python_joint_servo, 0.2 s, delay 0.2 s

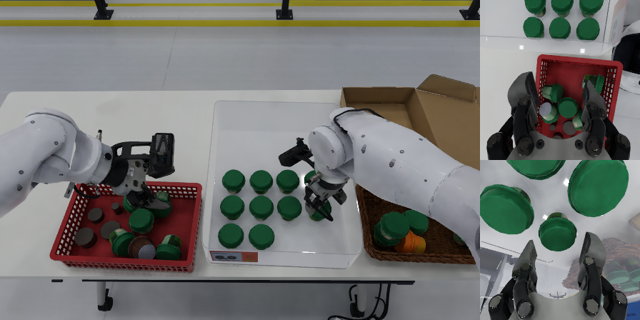R joints -3 -75 -18 -48 5 1 70, 530 -157 59, 0 -1 -100, 56 -83 1, 68. L joints 9 -40 -3 -77 39 -54 -20, 504 183 167, 14 -61 -78, -99 -6 -13, 67. Camera 153 18 773, 57 2 -82, 1 -100 -2
right.servo_j([-0.044, -1.315, -0.318, -0.833, 0.096, 0.012, 1.219])
right.gripper.move(0.068)
left.servo_j([0.150, -0.700, -0.049, -1.338, 0.672, -0.950, -0.347])
left.gripper.move(0.067)

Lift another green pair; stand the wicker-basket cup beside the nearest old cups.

right.servo_j([0.077, -1.252, -0.285, -0.963, 0.128, 0.068, 1.316])
right.gripper.move(0.066)
left.servo_j([0.121, -0.643, 0.031, -1.365, 1.047, -0.920, -0.007])
left.gripper.move(0.068)
